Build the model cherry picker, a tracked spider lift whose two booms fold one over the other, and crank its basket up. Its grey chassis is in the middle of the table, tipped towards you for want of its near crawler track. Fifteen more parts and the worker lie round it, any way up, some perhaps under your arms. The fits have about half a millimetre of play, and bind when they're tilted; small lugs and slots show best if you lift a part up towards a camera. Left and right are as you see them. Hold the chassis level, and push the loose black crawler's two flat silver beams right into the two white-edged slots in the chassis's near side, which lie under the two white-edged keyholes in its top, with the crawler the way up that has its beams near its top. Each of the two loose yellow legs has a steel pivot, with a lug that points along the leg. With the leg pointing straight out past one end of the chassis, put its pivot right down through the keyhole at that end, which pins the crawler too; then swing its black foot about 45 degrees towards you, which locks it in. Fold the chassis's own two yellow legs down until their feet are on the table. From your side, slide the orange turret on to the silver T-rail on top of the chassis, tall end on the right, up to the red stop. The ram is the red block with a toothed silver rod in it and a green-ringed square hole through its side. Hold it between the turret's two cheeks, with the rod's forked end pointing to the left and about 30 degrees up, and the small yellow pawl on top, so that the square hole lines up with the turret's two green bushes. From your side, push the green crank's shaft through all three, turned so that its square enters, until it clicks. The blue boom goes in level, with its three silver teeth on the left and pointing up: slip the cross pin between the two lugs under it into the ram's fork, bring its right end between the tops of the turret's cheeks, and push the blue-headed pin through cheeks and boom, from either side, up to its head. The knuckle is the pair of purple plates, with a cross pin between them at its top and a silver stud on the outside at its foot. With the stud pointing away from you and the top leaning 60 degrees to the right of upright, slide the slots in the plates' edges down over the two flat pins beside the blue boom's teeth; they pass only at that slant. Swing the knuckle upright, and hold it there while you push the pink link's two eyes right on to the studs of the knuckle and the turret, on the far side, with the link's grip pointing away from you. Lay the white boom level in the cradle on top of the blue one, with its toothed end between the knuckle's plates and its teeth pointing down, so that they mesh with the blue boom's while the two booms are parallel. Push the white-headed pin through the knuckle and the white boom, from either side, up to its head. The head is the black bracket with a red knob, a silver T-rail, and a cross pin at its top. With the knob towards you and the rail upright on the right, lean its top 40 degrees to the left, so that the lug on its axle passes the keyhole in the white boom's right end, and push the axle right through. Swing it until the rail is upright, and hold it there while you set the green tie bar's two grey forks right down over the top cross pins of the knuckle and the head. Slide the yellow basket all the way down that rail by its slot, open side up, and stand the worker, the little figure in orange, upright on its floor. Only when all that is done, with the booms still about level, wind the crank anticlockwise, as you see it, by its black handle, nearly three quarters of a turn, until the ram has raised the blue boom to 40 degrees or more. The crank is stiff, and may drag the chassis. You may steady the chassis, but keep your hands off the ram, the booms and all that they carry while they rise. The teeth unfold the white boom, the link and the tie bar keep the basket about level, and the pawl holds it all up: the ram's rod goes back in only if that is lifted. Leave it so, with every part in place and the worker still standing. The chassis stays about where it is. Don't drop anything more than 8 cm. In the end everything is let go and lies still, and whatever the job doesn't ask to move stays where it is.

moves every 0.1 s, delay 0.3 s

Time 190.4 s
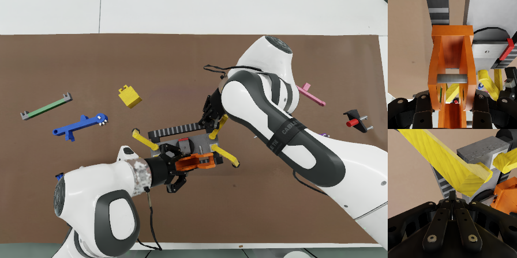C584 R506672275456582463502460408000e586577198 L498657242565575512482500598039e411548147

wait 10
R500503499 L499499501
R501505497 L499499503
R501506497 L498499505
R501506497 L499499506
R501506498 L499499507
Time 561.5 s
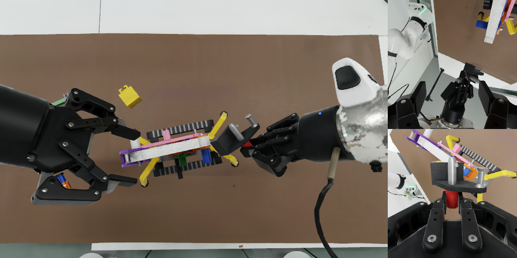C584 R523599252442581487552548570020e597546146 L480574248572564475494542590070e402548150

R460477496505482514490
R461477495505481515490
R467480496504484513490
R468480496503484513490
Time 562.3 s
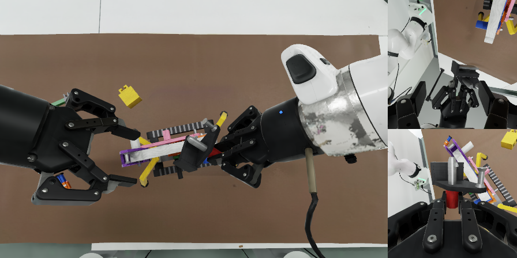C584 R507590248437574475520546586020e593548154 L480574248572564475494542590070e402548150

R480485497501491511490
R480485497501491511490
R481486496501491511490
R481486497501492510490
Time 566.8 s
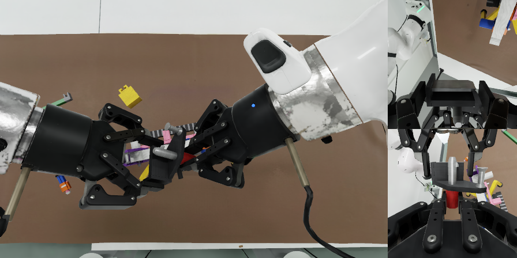C584 R496582247431563465493543590021e591551162 L488581245573564476493542590070e403547147

L499500500499500500460
L499500500499500500460
L499500500499500500460
L499500501499500500460
L499500501499500500460
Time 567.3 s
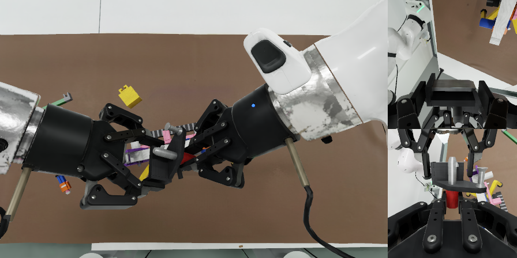C584 R496582247431563465493543590021e591551162 L488581245573564476494542590055e403547147

L499500501499500500460
hold
hold
hold
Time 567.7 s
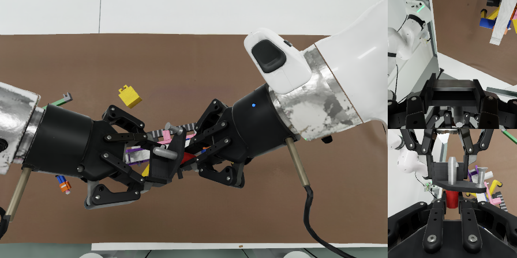C584 R496582247431563465493543590021e591551162 L488581245573563476494542590055e403547147

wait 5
R500501499500500500515
R500501500501500500515
R500500500501500500515
R500500500501500500509
L501498498
L503497497
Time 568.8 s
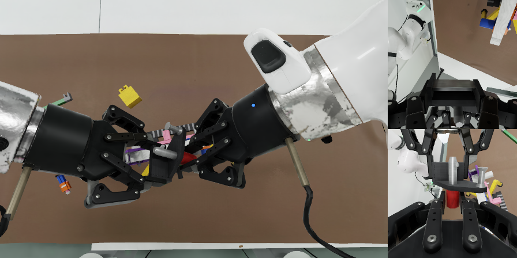C584 R496583247431563465493543590036e591551162 L488581245573563475493543590055e403548147

L503497498
L503497498
L502497498
L502498498
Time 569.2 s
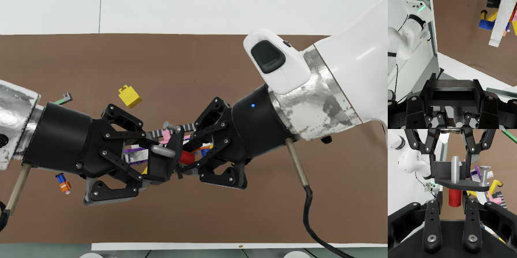C584 R496583247431563465493543590036e591551162 L487582245573563475493543590055e403548148

L502499499
R506495504
R512490507
R521482511
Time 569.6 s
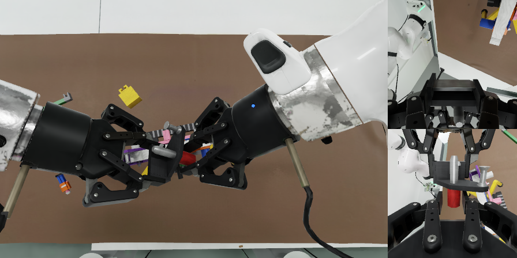C584 R496582247431563465493543590036e591550162 L488581245573563475494543590055e403548148

R528475515
R535473513499501504500
R538474511499504509500
R532484501498506516500 L499501501507504497490
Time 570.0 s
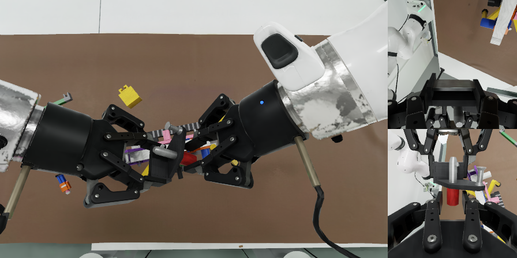C584 R499579248430563466494542591036e592550162 L488581245573563475494543590055e403548148

R527494489498508520500 L499500501513509495490
R506508480498507516500 L499500501517512493490
R489517478498506511500 L499500502517512492490
R477519478499504507500 L498500502515510493490
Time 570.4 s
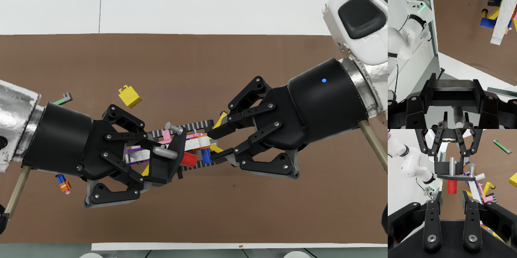C584 R509572252422554469493541591036e595549159 L488581245573563475497540592055e403548148

R478514483499502504500 L498501502512507494490
R486508490499501503500 L498501502514509493490
R494502496 L498502502518511491490
R498498500 L497502503521513490490
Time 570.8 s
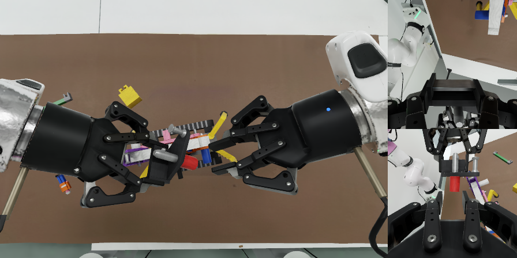C584 R505577246416547473494541591036e596547151 L488580245574562475509528596055e403548148

R499497500 L497503503522514490490
R499496500 L497503503523514490490
R499497500 L498502503524513490490
L498502503524513490490
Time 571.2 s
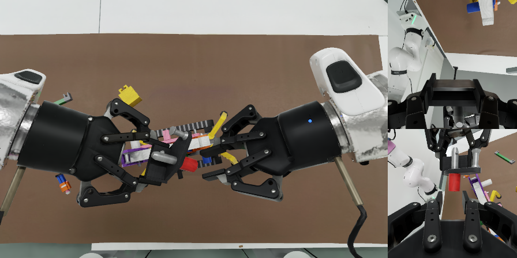C584 R504578245416547473494542591036e596546149 L488579246576561475523510597055e402548148

L497502503524513490490
L497502502524513490490
L497502502524513490490
L497502502524513490490
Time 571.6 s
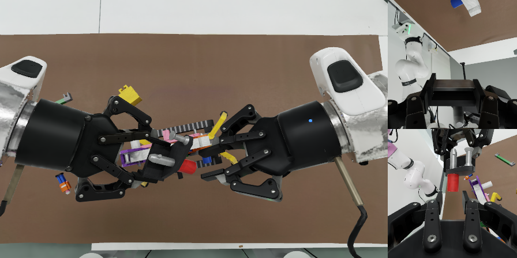C584 R503578245415545473493542590036e596546149 L488579247578559476538487592055e402548148

L497502502525512491490
L497502502525512491490
L497502502525512491490
L497502502525512491490
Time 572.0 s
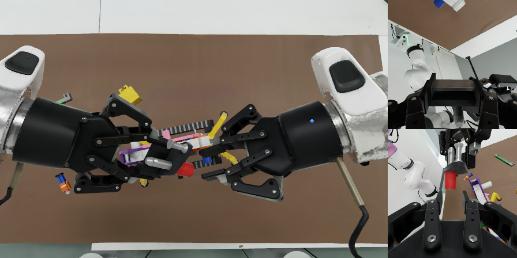C584 R503578245415545473494542591036e596546149 L488579248579556477548464580055e402548148

L497502502525512491490
L497503502525512491490
L498503502525512490490
L498503502525511491490
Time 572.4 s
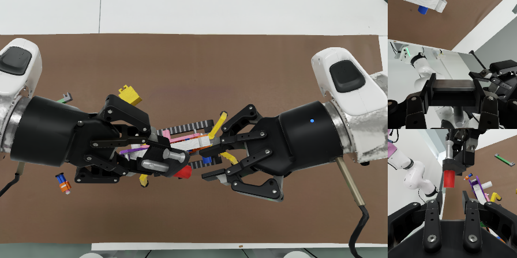C584 R503578245415545473494542591036e596546149 L487578249581555479554444562055e402548148

L498503502525511491490
L499503502526511491490
L499503502526511491490
L499503501526510491490
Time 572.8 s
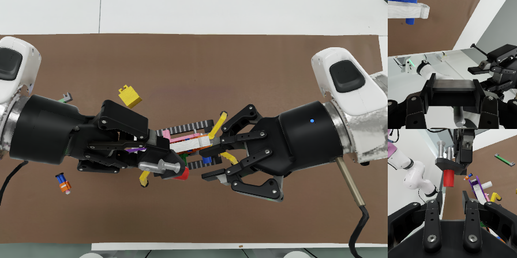C584 R503578245415545473494542591036e596546149 L488578249583552479556427540055e401547148

L499503501526510491490
L500504500526510492490
L500504500526510492490
L501504500527510492490
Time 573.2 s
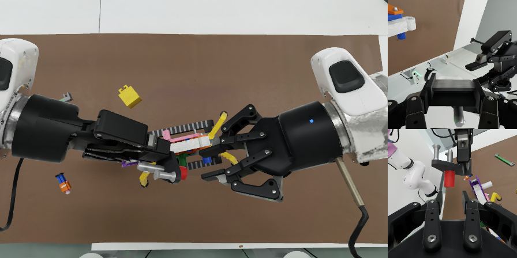C584 R503578245415545473494542591036e596546149 L488578250585550481552416514055e401547148

L501504500527510492490
L502506500525509492490
L504507499523508493490
L504507499519506494490
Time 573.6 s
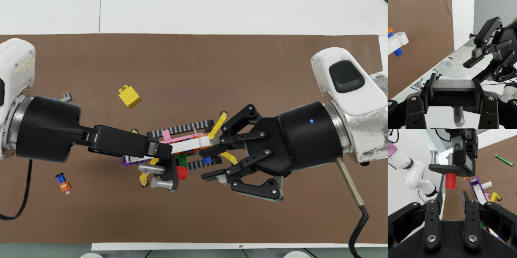C584 R503578245415545473494542591036e596546149 L489578250586548482546412487055e401547147

L502506499513503496490
L499504499509500497490
L497503500506499498490
L497503500505499498490
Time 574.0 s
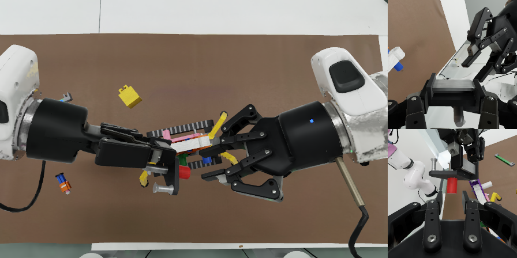C584 R503578245415545473494542591036e596546149 L491579250587546482539413469055e401547147

L497503499505499498490
L497503499504498498490
L497503499503498499490
L497502498
